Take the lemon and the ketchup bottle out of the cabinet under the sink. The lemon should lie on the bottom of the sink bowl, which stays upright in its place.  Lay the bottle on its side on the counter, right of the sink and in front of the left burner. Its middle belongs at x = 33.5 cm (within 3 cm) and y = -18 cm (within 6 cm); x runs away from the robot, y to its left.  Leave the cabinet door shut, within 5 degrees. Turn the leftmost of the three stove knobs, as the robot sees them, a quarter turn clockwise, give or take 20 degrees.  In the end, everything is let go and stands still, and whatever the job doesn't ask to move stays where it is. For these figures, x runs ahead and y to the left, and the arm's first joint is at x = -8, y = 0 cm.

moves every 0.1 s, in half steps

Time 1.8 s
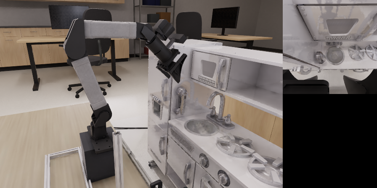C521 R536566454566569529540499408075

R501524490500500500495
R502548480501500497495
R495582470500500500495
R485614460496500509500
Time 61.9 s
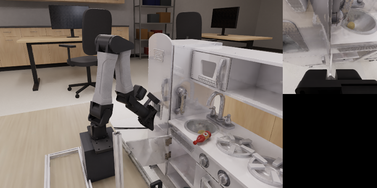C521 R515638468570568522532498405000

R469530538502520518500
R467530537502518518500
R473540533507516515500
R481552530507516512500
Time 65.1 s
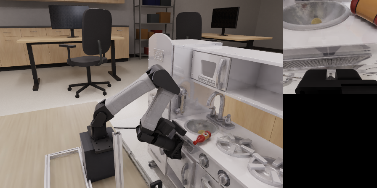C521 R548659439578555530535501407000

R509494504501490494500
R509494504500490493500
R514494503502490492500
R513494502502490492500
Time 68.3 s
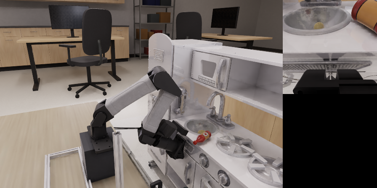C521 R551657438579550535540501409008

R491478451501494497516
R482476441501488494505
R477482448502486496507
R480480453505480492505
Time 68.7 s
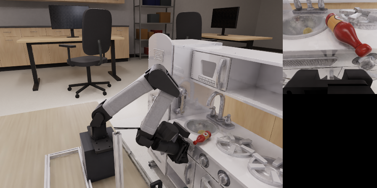C521 R551652426582547534538499408020

R487474456508476486508
R491470451510476482500
R492468453512476481504
R499462456512472478506
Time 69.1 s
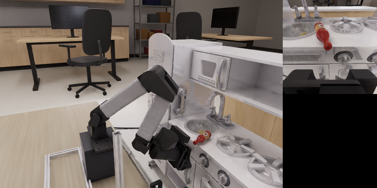C521 R551647413584538539542500409029

R504466469512474481500
R508466471511472479500
R504470476512472481500
R503478486509476485500
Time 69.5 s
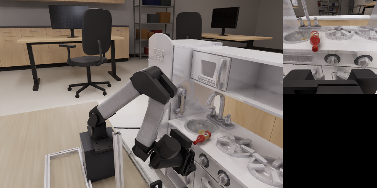C521 R552642406584529546548501412031

R513482499509478485500
R523490511509480488500
R518498514507484493500
R512514523509488499500
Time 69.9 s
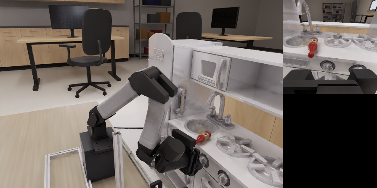C521 R557637403583520552553496416031

R506524529510492505500
R507528531509492506500
R504532533510494508500
R503534528508496509500
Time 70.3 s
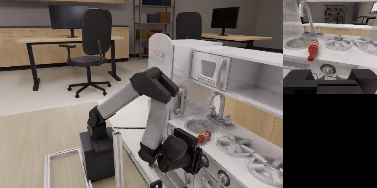C521 R560636405582518554555496417031

R504536526508498509500
R508536524506498510500
R506538522506498510500
R502536518506498510500
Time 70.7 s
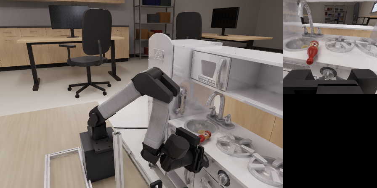C521 R562636406582517555556496417031

R496538517506500510500
R492540517507500512500
R492540517507500512500
R491536515506498510500
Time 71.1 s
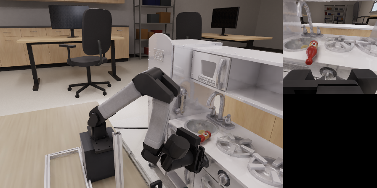C521 R562637407582518554556497417031

R491536515506498510500
R494528513505498508500
R498516508
R499508503
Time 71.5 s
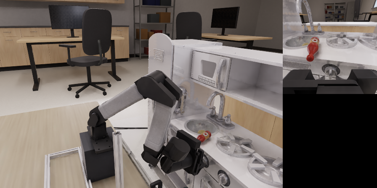C521 R561640408581519555556500417031

R500504500
R497504499
hold
hold
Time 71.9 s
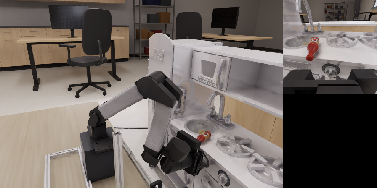C521 R561641408581520555556501417031

hold
R500500500500500500469
R500500500499500498469
R500500500499500498485
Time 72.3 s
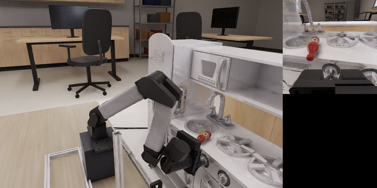C521 R561641409581520556556501417008

R501500497499500498493
R501500497499500498493
R501500497499500498493
R501500497522506512493
R500500500544510529493
R500500500576518550493
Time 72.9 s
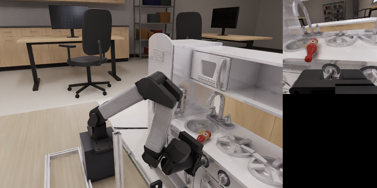C521 R561641409580519556554515417007

R502498499597522565493
R503498501611526577493
R503498501619528582493
R503500498618532584494
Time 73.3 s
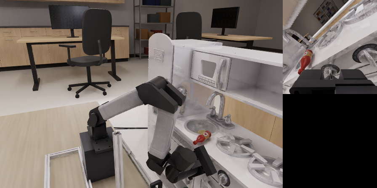C521 R560640410579516559532571438007

R504500495618532584494
R506502494604532577494
R506504491590530569494
R508508490559524550494
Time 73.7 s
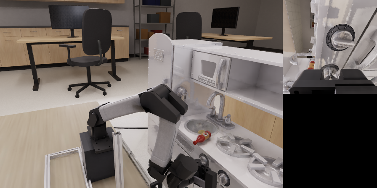C521 R560639411579515560497598480007

R508510490533518531494
R507512489516514518524
R509512488507512512524
R507512489503512508520
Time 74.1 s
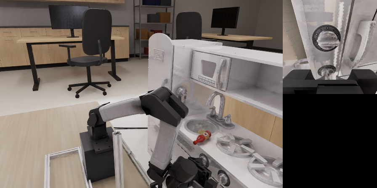C521 R560640410580517557486599490031

R506502491502506503500
R506498494
R504498495
R504498495
R504498495
R496496490
R489496486
